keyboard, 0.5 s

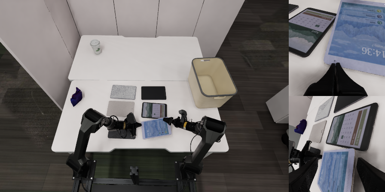R 183 1016 459, -73 50 48, 63 75 19, 69. L -10 1083 447, 81 54 24, 30 -2 -95, 2. Camera 1096, 2 84 54, 100 -2 0

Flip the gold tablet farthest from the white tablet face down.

R> a32 r47 s1 k6 j9 x11 L> r3 w1
